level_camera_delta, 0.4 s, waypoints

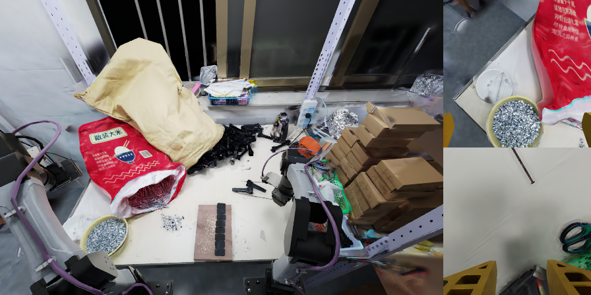R 248 714 393, 7 99 7, 70 -10 71, 34. L -502 472 312, -42 79 45, 72 0 69, 93. Camera 827, -1 72 69, 100 1 0

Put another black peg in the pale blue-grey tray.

R389513572490446501499 L500500500500500500500
